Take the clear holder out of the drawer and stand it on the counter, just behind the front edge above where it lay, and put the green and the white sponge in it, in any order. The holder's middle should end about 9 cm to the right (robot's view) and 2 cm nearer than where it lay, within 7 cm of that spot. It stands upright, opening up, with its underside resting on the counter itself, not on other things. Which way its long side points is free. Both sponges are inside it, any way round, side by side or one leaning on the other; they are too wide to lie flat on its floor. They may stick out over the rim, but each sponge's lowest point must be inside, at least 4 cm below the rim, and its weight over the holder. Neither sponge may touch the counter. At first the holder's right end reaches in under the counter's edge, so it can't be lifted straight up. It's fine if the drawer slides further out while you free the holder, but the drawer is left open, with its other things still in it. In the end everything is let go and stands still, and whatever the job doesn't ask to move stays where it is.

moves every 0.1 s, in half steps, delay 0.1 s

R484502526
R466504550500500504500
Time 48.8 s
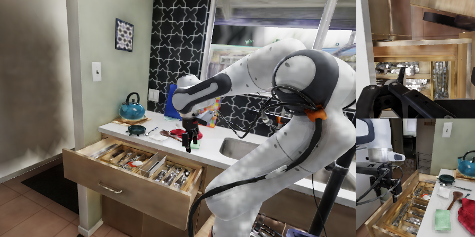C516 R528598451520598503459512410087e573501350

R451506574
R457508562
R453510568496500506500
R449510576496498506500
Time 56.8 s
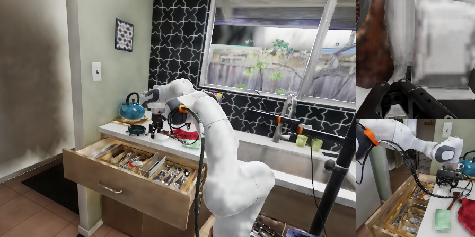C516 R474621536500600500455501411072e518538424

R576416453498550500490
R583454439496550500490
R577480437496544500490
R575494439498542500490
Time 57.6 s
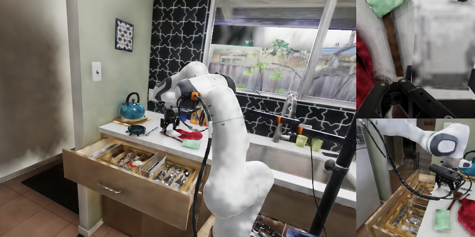C516 R498610525500600498422499437072e527519412

R574486449504540500490
R576484449504540498490
R576484449504542498490
R572484455504540498490
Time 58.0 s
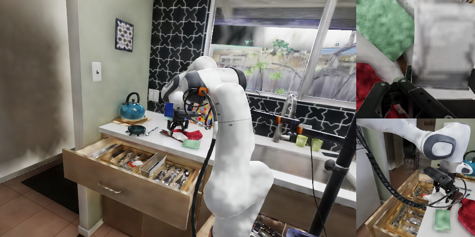C516 R510610518499600498412498453072e532512405

R572484455506540498490
R574482455506540496490
R570482459506538496490
R572480459506540498490
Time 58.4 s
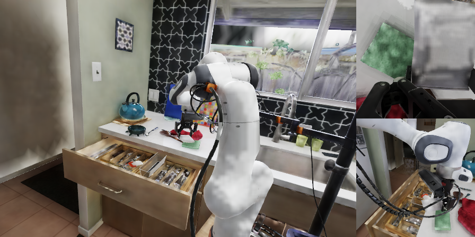C516 R523610511499600498404498471072e538507399

R574480459506540498490
R572480463506538498490
R574480463506540498490
R576478463506542498490
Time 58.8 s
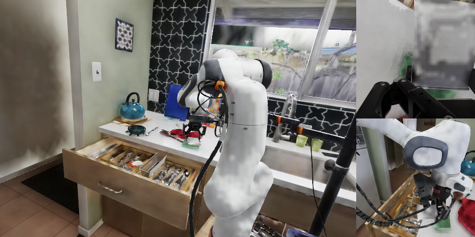C516 R535610504499600497401499489072e544504393

R574478467506540496490
R578482469506542496490
R582488469506546496490
R566488479506540496490
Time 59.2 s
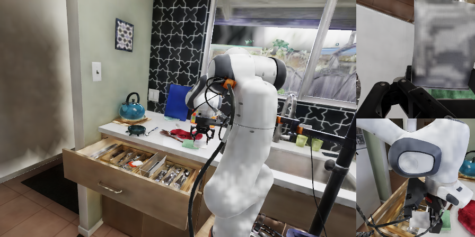C516 R547611496499600497401499511072e551501387

R554508488506536496490
R542522496506532496490
R534526502506526496490
R528528508506524496490
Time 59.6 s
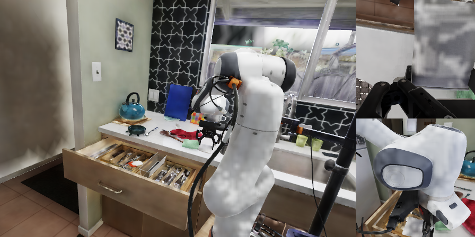C516 R553615492498600497403499524072e553500384

R522524516506520496490
R518520522506518496490
R514516526506516496490
R512512528506516496490
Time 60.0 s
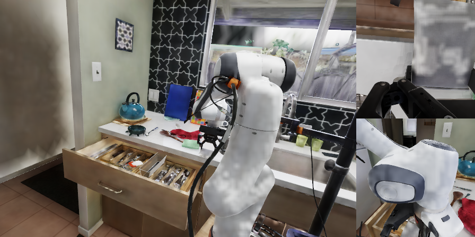C516 R556621490498600498405499531072e553501385

R510504528504514496490
R508502528504512498490
R508502530504510498490
R508504530506508498490
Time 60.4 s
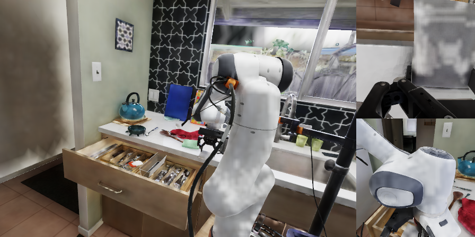C516 R556624490499600498406500534072e552501386

R508506530506506498490
R506502530504506498490
R506500528504506498490
R506500528504506498490
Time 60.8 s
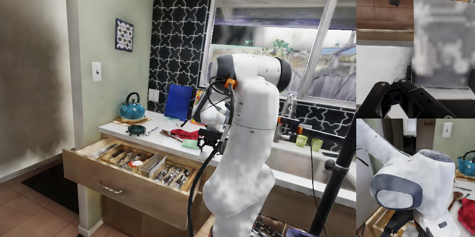C516 R556625490499600498406499535072e552501387

R506500528504506498490
R506500528504506498490
R506500528504504498490
R506500528504504496490
R506500528504504496490
R510486532504504496490
R514472538504504496490
R522470554504504496490
R529470568504504496490
R533472572
R529478566
R525488560
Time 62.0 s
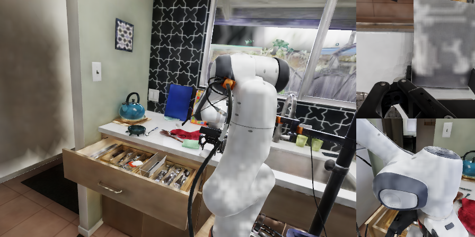C516 R559623495499600501407499537072e551502389

R520492554
R518496548
R518496546
R514492542
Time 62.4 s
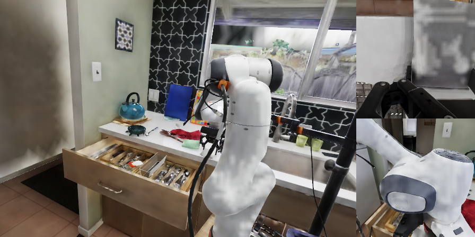C516 R561624498500600501407499537072e549503392

R512494538
R508496534
R506496532
R506496532
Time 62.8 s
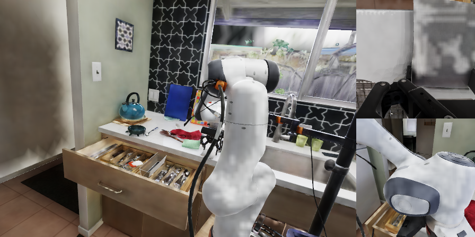C516 R562625499500600500407500537072e548504394

R506496530
R506496530
R506496530
R506496530
R506496530
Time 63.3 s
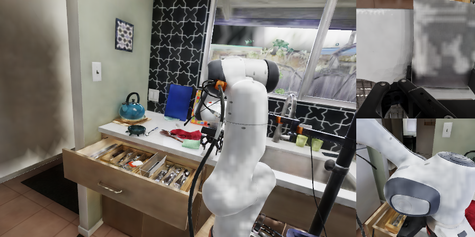C516 R562625500500600500407499537072e548504395

R504496526
R502496520
R500496514
R500496510
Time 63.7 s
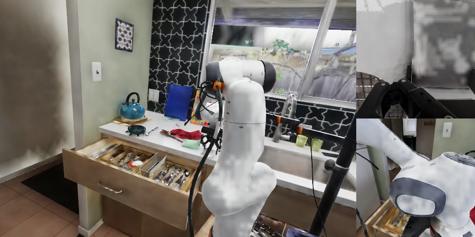C516 R563625503500600500407500537072e547505397

R500496504
R500496502
R498496500
R498496500
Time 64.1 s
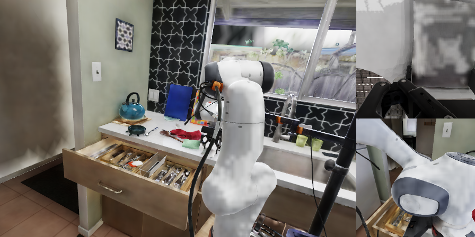C516 R563625503501600500407500537072e547505398

R498496500500502502515
R498496500500502502515
R500496500500500502515
R500496500500500500510
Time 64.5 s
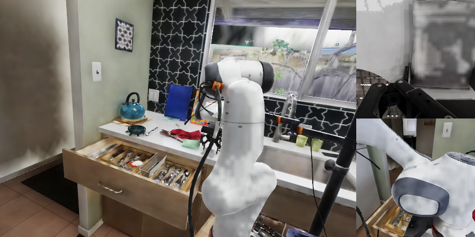C516 R563625503500600500407500537082e547505398

hold
hold
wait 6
R498452494
R494404492
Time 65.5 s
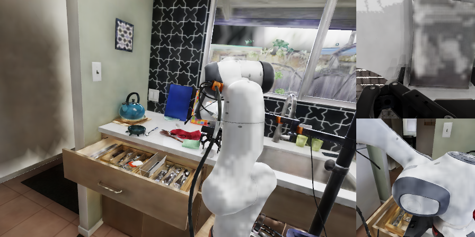C516 R563624503500600500407500537087e547505397

R468398486
R442410478
R424438471
R412472469
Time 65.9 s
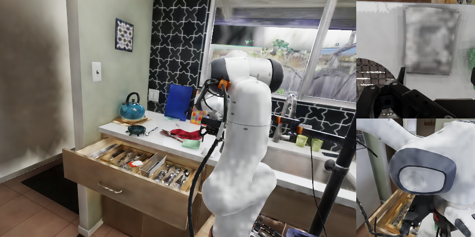C516 R558611503499600500407499536087e550503392

R408496467
R408510465
R434512471
R434510473
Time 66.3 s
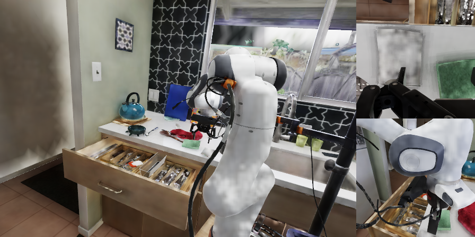C516 R544609500499600499406499535087e550501388

R430508473502506498500
R418508473504506498500
R434506477504504498500
R432508477504504498500
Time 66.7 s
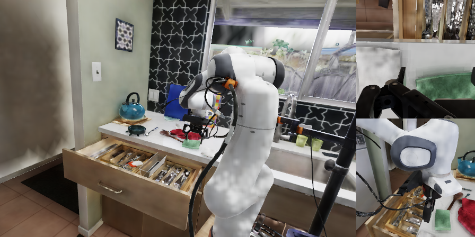C516 R533610497499600498407500536087e548501387

R430508477506504498500
R420510475506504498500
R436508481506504498500
R432508481506504496500
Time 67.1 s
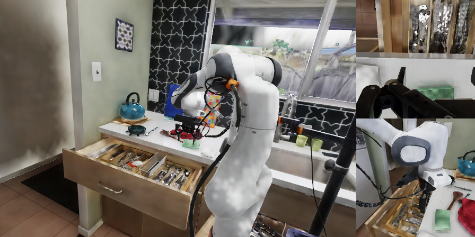C516 R521611494499600498407500536087e547501386

R430510481506506496500
R418510479506506498500
R434510485506504498500
R432516487506504498500
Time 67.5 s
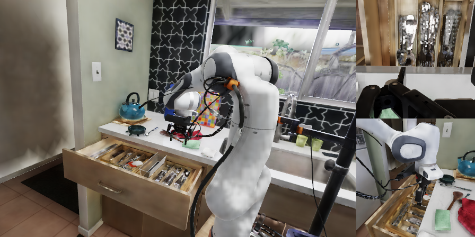C516 R508611490499600498407500536087e545501386

R428520491506504498500
R418524491504506498500
R432524495504506498500
R428532501504506498500
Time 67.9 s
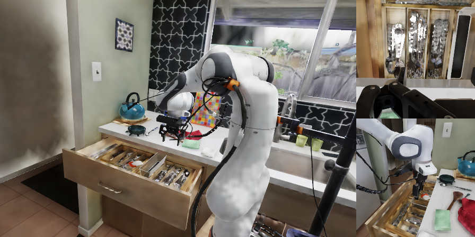C516 R498612487499600498406500535087e542502386

R424540507504506498500
R414548509504506500500
R428542509504506500500
R434554517504506500500
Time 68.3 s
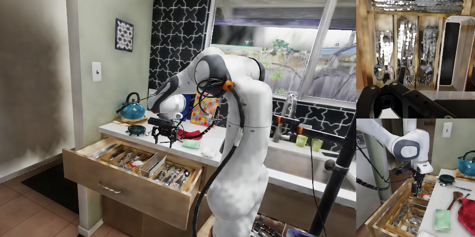C516 R489616486500600499406500535087e538503388

R440566523504508500500
R440574527502508500500
R450566524502506500500
R456564526504506500500
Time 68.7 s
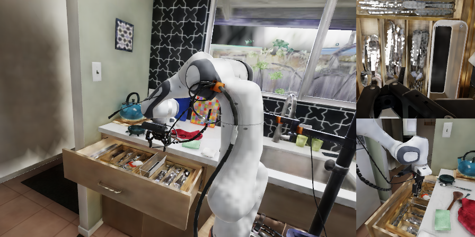C516 R481624487500600499407501536087e532506392

R462556526504506500500
R466550524504506502500
R470544522504506502500
R474538518504506502500
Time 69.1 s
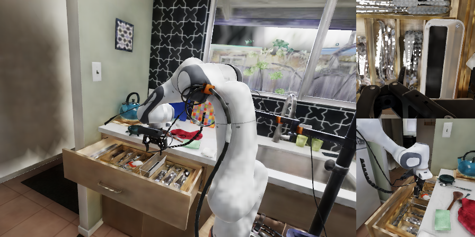C516 R477631490501600499407501536087e526510397

R476534516
R478530514
R480528514
R482526514
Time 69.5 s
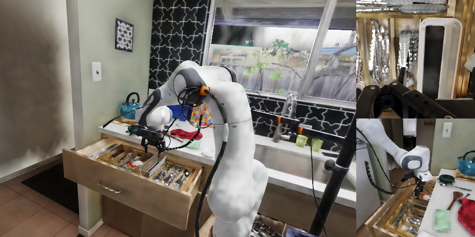C516 R475635491500600499407501536087e524512399

R482526514
R484522512
R486518510
R488514508
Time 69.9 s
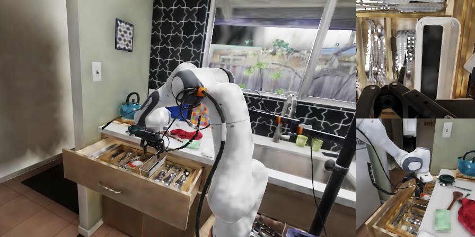C516 R474637492501600499407501537087e522514400

R490512508
R492508504
R494506502
R496502500
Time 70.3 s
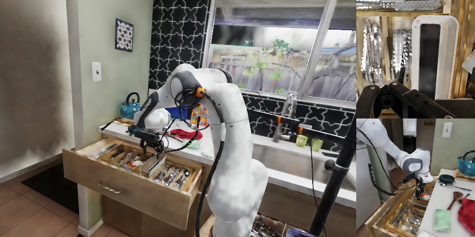C516 R473639493500600500407500538087e521514401

hold
hold
hold
hold
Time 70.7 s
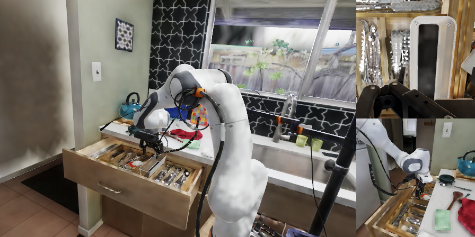C516 R472639493500600500408500538087e521515401

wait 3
R502530498
R502560496
R502564496
R502576496
R500578496
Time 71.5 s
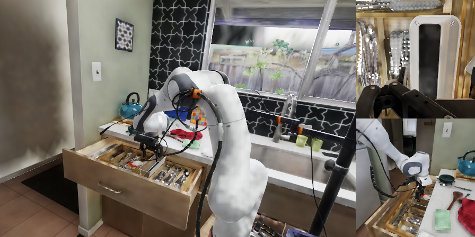C516 R473646493500600501408500540087e518517403

R500568496
R500558496
R500536496
R500518496
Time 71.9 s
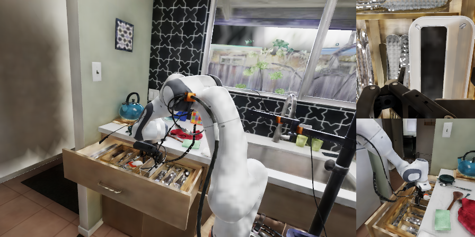C516 R473655493501600501409501541087e515521405

R498506498
R498502498498494502500
R498500498498494502460
R498500498498494502460
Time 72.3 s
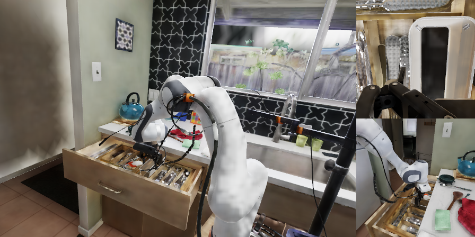C516 R473656493501600501409501541085e515522406

R500500498498496502460
R500500498498498502460
R500500498498498502460
R500500498498498502460
